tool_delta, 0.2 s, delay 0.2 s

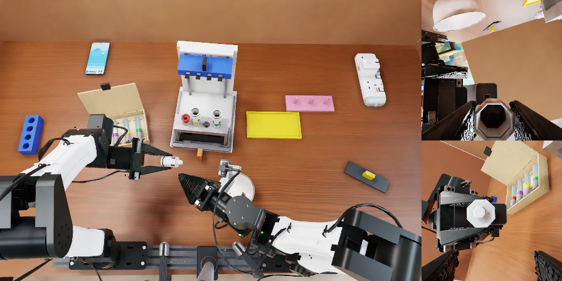R -57 722 221, -76 16 63, 36 91 20, 56. L -116 720 267, 97 26 1, 6 -29 96, 25. Camera 886, 0 91 41, 100 0 0

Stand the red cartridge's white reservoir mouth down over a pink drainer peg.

R513494501501506501500 L504496502501500494475
